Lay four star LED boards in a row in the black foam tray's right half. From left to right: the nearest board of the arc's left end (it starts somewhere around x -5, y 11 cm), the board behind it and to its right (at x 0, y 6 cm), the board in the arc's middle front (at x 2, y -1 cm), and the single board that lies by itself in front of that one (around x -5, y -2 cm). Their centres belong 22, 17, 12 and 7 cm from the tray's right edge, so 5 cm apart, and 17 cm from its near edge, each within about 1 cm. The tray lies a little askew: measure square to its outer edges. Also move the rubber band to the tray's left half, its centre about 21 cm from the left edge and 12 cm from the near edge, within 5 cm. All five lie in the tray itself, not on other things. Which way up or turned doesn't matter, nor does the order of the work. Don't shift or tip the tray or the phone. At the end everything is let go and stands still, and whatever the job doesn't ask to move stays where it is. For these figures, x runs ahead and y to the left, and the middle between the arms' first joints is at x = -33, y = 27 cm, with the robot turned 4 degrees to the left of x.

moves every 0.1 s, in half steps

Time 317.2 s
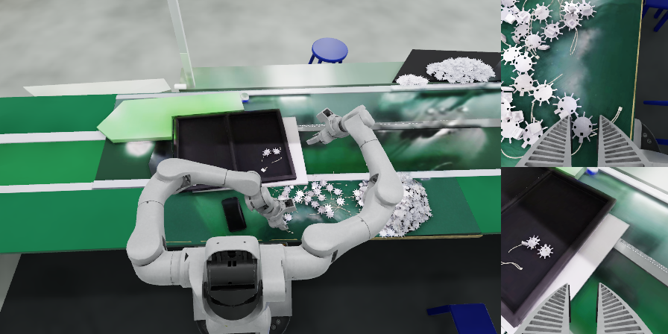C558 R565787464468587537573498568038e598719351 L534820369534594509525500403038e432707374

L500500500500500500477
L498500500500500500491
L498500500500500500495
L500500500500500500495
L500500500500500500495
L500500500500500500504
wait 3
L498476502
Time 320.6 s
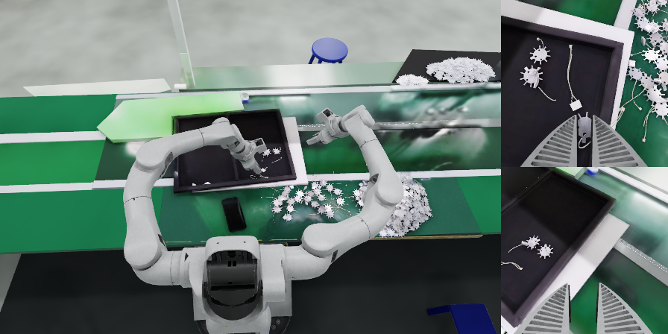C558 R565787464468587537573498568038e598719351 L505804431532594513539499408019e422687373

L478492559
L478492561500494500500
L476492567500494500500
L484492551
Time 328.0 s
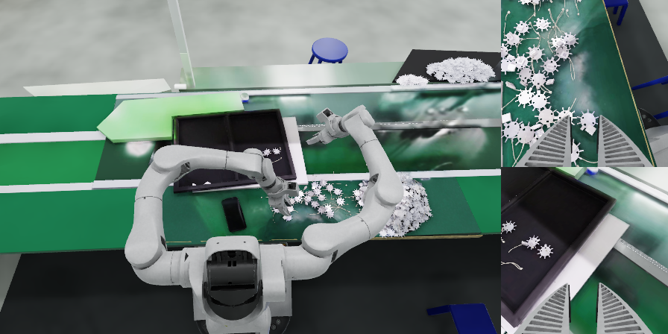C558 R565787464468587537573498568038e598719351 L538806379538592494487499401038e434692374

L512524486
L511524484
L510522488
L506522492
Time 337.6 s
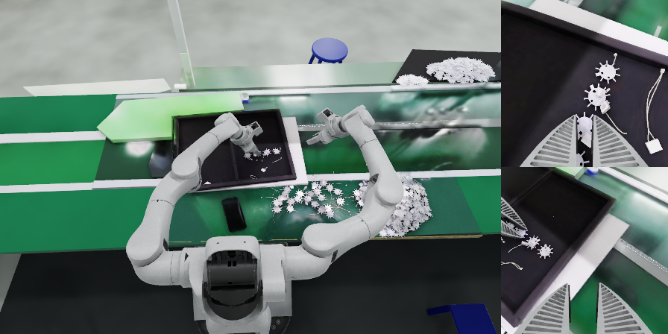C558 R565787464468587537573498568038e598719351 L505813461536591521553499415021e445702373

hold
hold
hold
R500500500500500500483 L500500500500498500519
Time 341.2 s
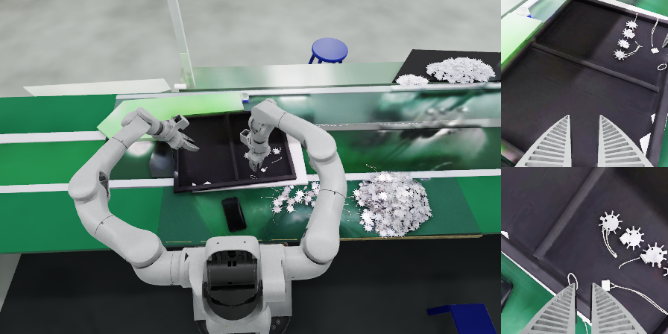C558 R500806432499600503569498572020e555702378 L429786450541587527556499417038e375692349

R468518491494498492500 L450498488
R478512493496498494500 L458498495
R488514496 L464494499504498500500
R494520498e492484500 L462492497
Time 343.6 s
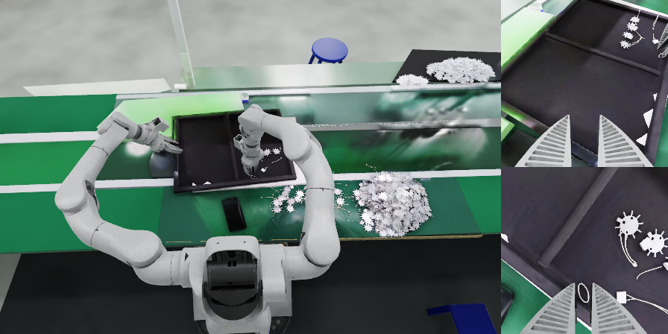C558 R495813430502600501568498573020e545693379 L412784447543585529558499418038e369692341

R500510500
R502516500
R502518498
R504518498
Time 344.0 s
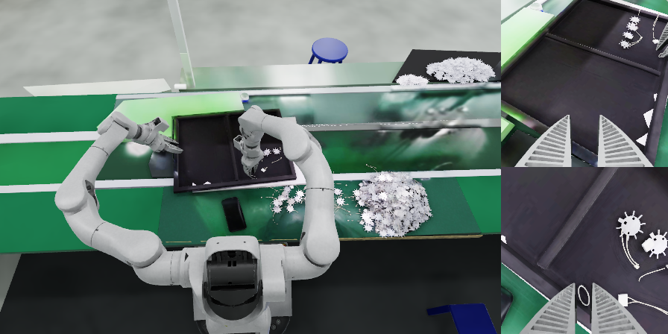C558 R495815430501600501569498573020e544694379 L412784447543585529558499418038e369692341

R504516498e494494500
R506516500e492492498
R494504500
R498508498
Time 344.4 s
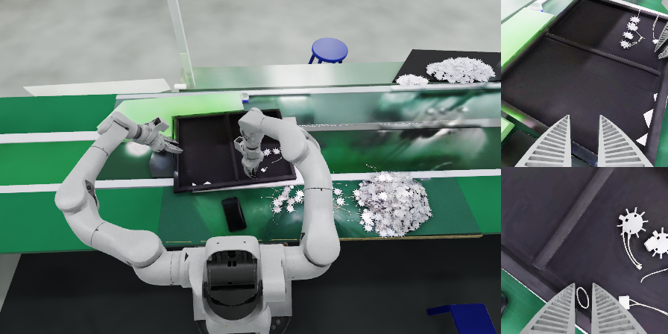C558 R496818430502600501569498573020e544693379 L412784447543585529558499418038e369692341

R502512498
R502510498
R504508496
R504506498
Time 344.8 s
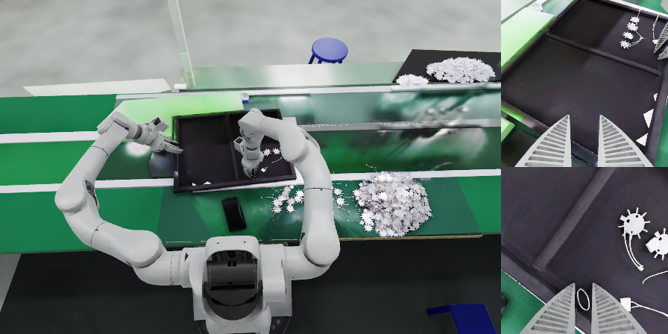C558 R495818430501600501569498573020e544694379 L412784447543585529558499418038e369692341

R504506498e494494500
R504506498e494494500
hold
hold
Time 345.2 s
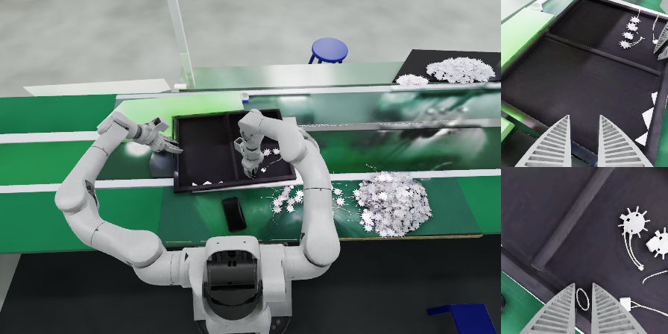C558 R496819430502600501569498573020e543693379 L412784447543585529558499418038e369692341

hold
R502500498500500500487
R502500498500500500487
hold
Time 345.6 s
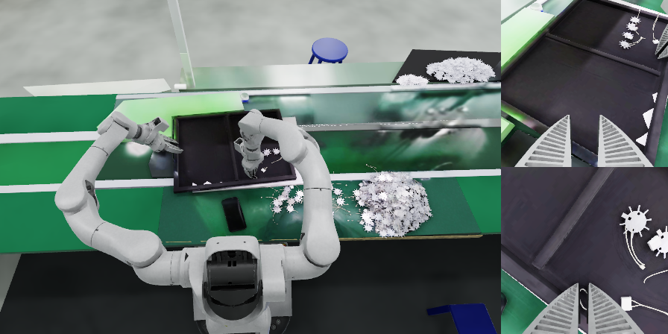C558 R496819429502600501568498573010e543693379 L412784447543585529558499418038e369692341

hold
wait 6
R496480502
R494458502
R466440507502500502500
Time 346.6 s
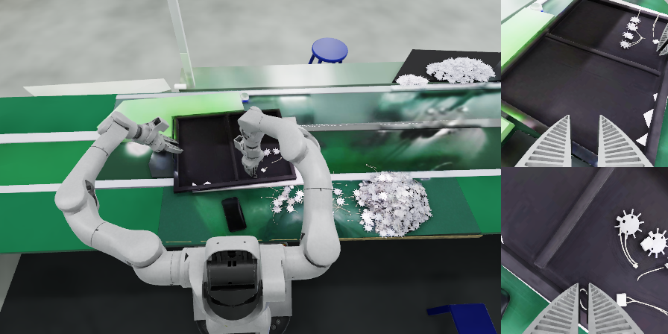C558 R495814430502600502569498573010e542690379 L412784447543585529558499418038e369692341

R439432516504500504500
R429456520506500506500
R429482520506500508500
R441496518506500508500
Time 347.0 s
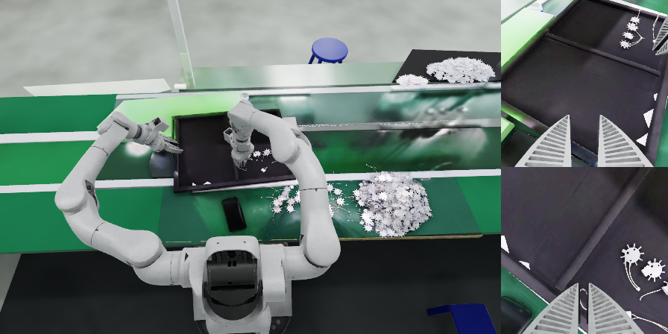C558 R482806435497600506569497572010e536689378 L412784447543585529558499418038e369692341

R437502516506500510500
R431504518508500510500
R444504512506498508500
R444504512506498508500
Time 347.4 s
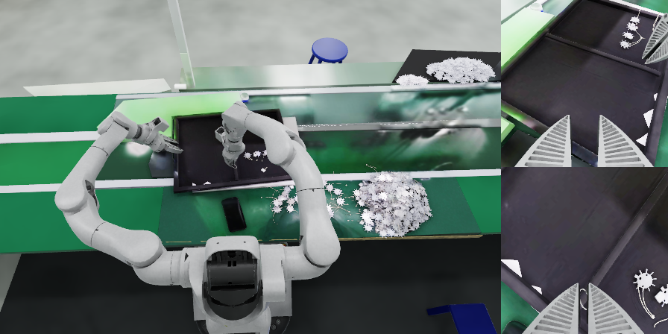C558 R471806438492599511569498573010e532691378 L412784447543585529558499418038e369692341

R433502518508500510500
R452502510504500508500
R458502509506500508500
R444502514508500510500
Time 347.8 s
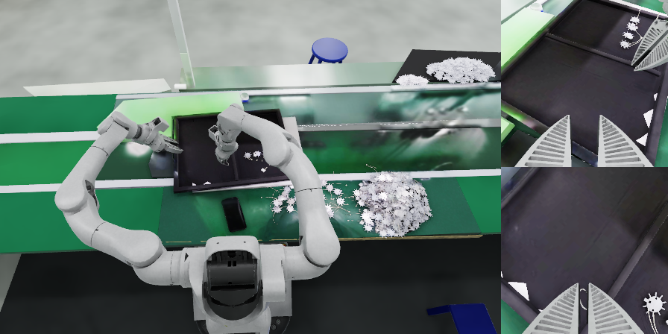C558 R459805443486598517569497572010e530693378 L412784447543585529558499418038e369692341

R442510512508500512500
R448516510508500512500
R470514503504500508500
R480520499
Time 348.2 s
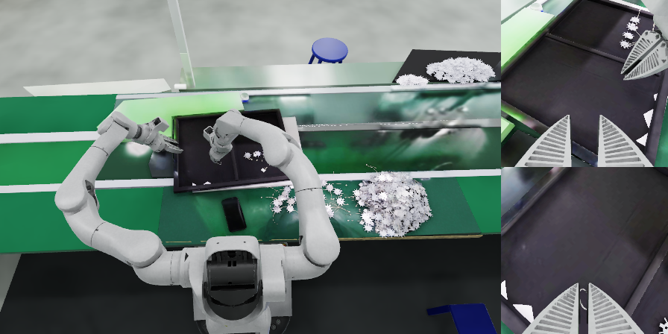C558 R451807445480595522569498572010e529695378 L412784447543585529558499418038e369692341

R480524501
R482524501e490536498
R492524498e498532500
R500524494
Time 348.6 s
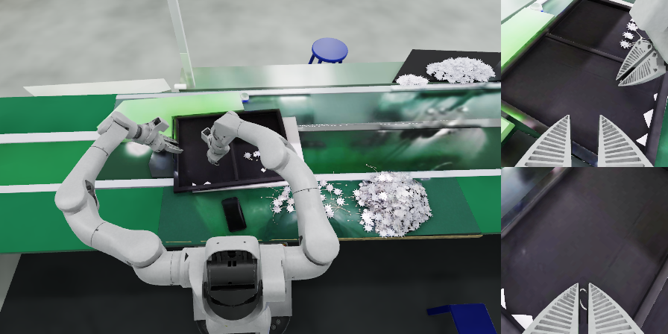C558 R448811446479595522569498572010e527700377 L412784447543585529558499418038e369692341

R500520496e504516502
R498516500
R500512498
R500512496e506510502
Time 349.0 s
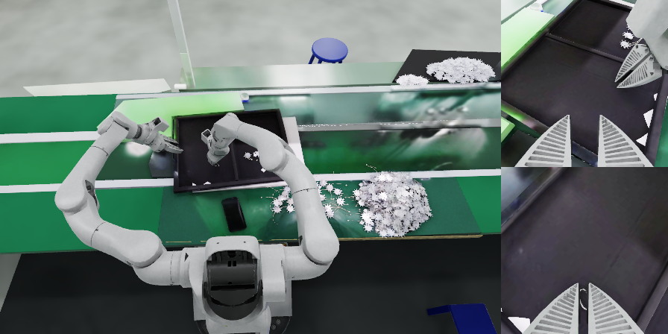C558 R448813446479595522569498572010e526703377 L412784447543585529558499418038e369692341

R500514496
R502516498e506514502
R502510498
R502506496e508504502
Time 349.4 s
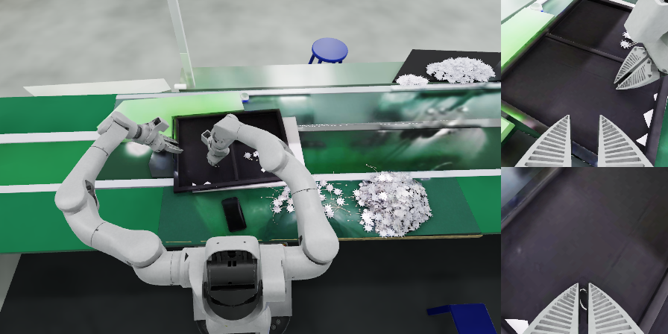C558 R447815446479595522569498572010e526705377 L412784447543585529558499418038e369692341

R502504496
R502504496
R502504496
R502504496
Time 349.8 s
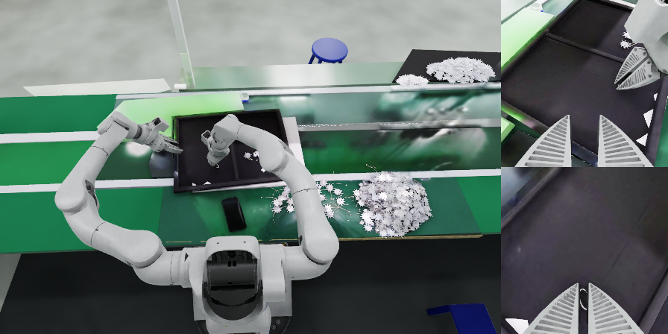C558 R448815445479595522569498572010e526705377 L412784447543585529558499418038e369692341

hold
hold
hold
hold
R500500500502500500529
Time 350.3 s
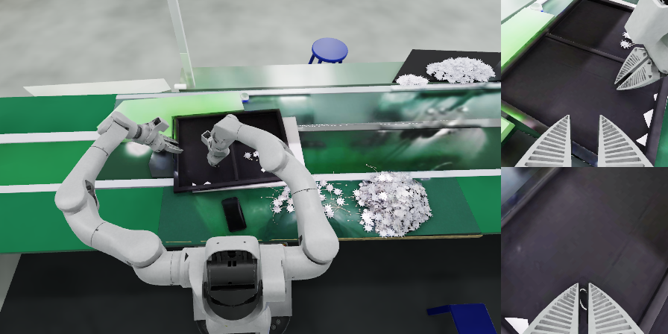C558 R448815445480595522569498572016e526705377 L412784447543585529558499418038e369692341

R500498500502500500529
R498476500500500502517
R498456502
R510432490
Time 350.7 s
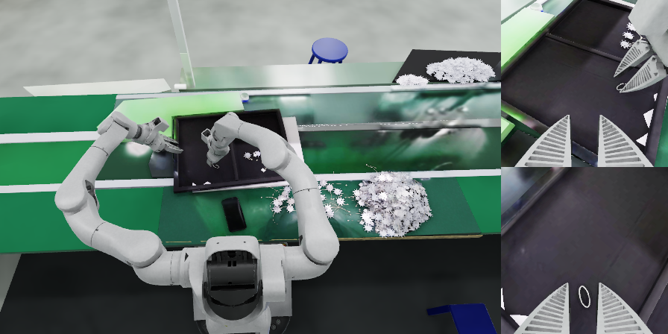C558 R448810445479595522569499572038e528701377 L412784447543585529558499418038e369692341

R517414481
R531412479e558442506
R537420473e566450504
R537444475
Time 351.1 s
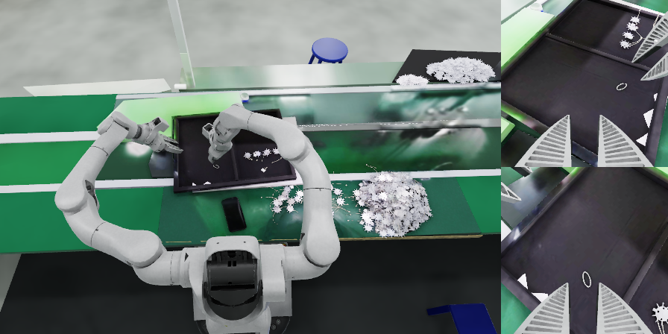C558 R453794439479595522569499572038e538691378 L412784447543585529558499418038e369692341

R525456481
R514476490
R506490498
hold
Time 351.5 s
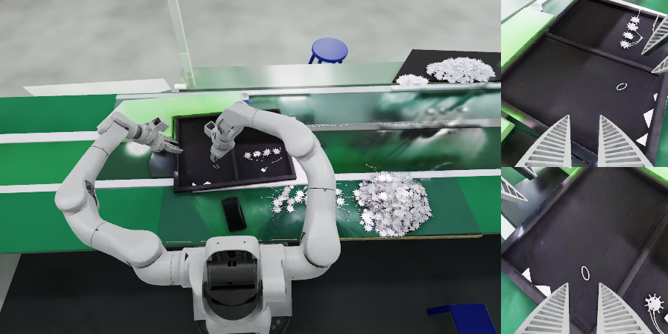C558 R455790438479595522569498572038e541687378 L412784447543585529558499418038e369692341

hold
hold
hold
hold
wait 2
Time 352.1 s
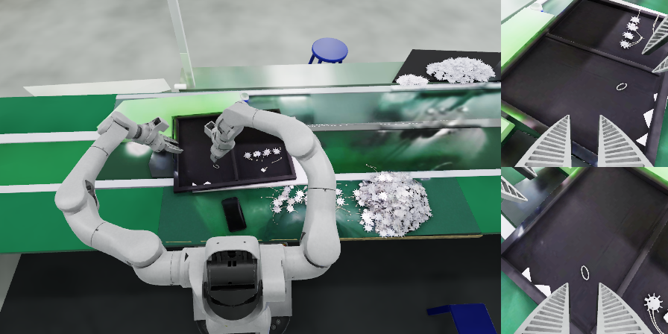C558 R455790438479595522569498572038e542687378 L412784447543585529558499418038e369692341

hold
hold
hold
hold
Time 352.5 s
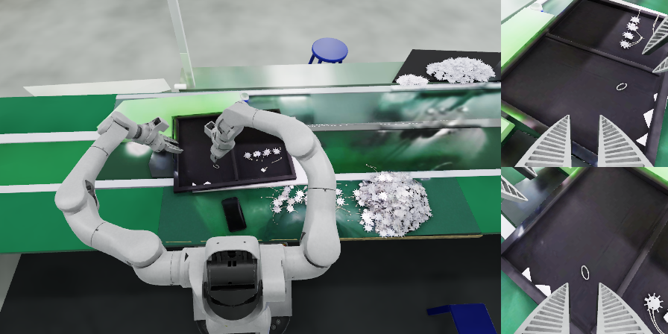C558 R455790438479595522569498572038e542687378 L412784447543585529558499418038e369692341

hold
hold
hold
hold
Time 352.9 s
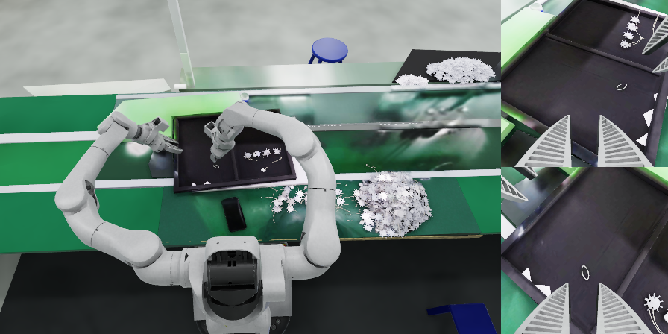C558 R455790438479595522569498572038e542687378 L412784447543585529558499418038e369692341

hold
hold
hold
hold
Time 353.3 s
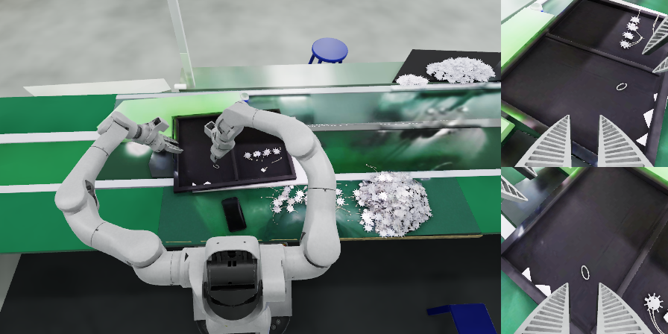C558 R455790438479595522569498572038e542687378 L412784447543585529558499418038e369692341

done
